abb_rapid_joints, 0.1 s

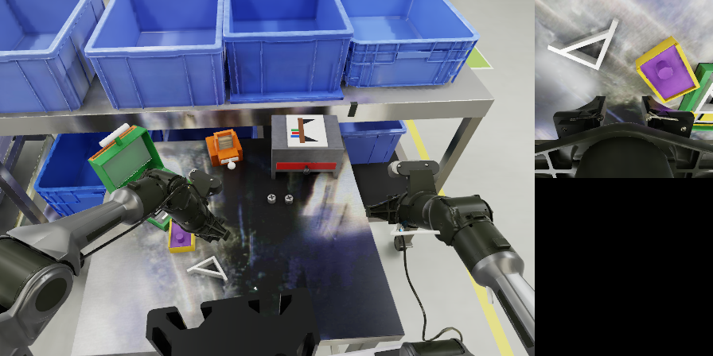R joints -3 56 -40 -2 39 2, 267 -323 163, 64 -6 -76, 9 100 0, 20. L joints -33 104 -72 -6 44 10, 335 67 61, 22 -21 -95, 64 77 -2, 47. Camera -116 -6 739, 65 -9 -76, -14 -99 0
T_ROB_R: MoveAbsJ [-3.5,55.6,-40.3,-1.7,38.6,2.1], vmax, fine, tool0;
T_ROB_R: g_MoveTo 19.7;
T_ROB_L: MoveAbsJ [-33.0,104.3,-71.9,-5.6,44.1,10.2], vmax, fine, tool0;
T_ROB_L: g_MoveTo 47.4;

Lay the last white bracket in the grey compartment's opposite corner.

T_ROB_R: g_MoveTo 20.2;
T_ROB_L: MoveAbsJ [-37.4,100.4,-62.8,-12.2,38.5,27.7], vmax, fine, tool0;
T_ROB_L: g_MoveTo 60.6;
